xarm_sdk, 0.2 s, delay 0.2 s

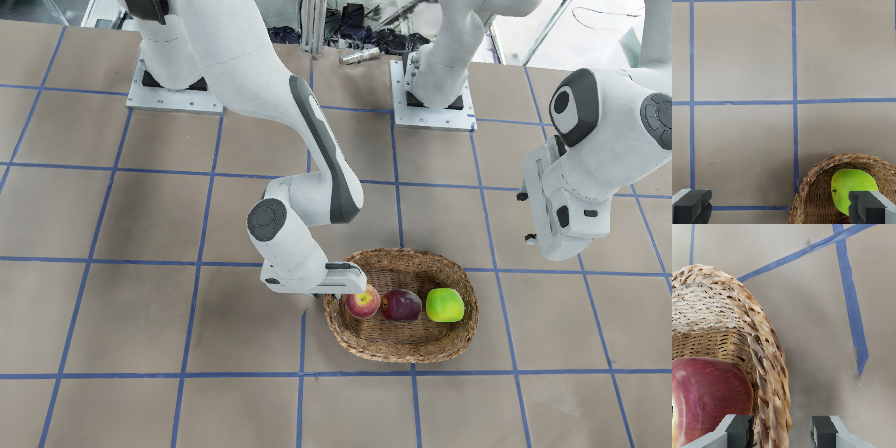R 635 44 70, 21 41 -89, -9 -90 -44, 32. L 525 408 264, 0 1 -100, 100 -2 0, 77. Camera 809 -25 847, -40 11 -91, 0 99 12
right.set_servo_cartesian([635.3, 44.4, 70.2, -153.9, -8.7, -10.1])
right.set_gripper_position(347)
left.set_servo_cartesian([524.9, 407.6, 264.4, -179.8, -0.4, 88.9])
left.set_gripper_position(835)

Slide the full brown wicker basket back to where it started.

right.set_servo_cartesian([647.2, 54.2, 58.9, -153.7, -9.9, -11.0])
right.set_gripper_position(352)
left.set_servo_cartesian([522.9, 407.6, 266.4, -179.6, -0.1, 88.3])
left.set_gripper_position(850)
